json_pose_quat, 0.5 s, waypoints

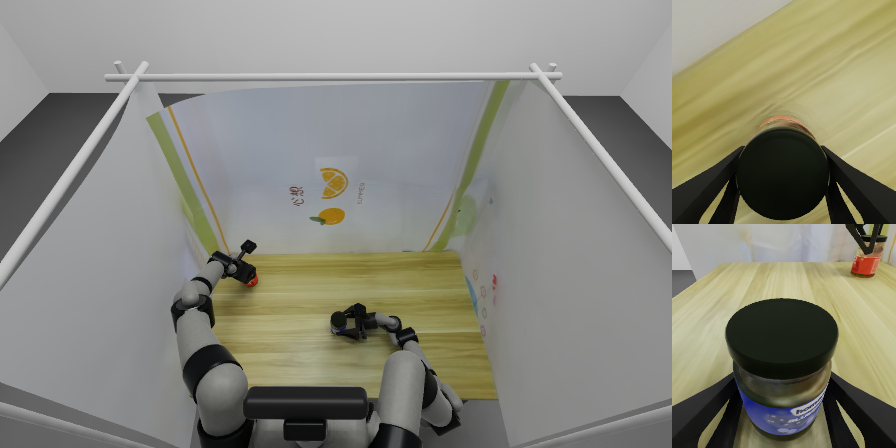R 373 -47 32, -5 98 -22, 100 5 -1, 57. L 559 301 65, 35 -21 -91, -49 -87 1, 57. Camera -109 -44 1189, 63 1 -78, 2 -100 0
{"right": {"position": [0.373, -0.047, 0.032], "rotation": [0.457, -0.538, -0.564, -0.429], "gripper": 0.057}, "left": {"position": [0.559, 0.301, 0.065], "rotation": [0.057, 0.946, -0.249, 0.200], "gripper": 0.057}}

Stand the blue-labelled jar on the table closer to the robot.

{"right": {"position": [0.377, -0.046, 0.030], "rotation": [0.454, -0.539, -0.564, -0.430], "gripper": 0.046}, "left": {"position": [0.559, 0.302, 0.068], "gripper": 0.086}}
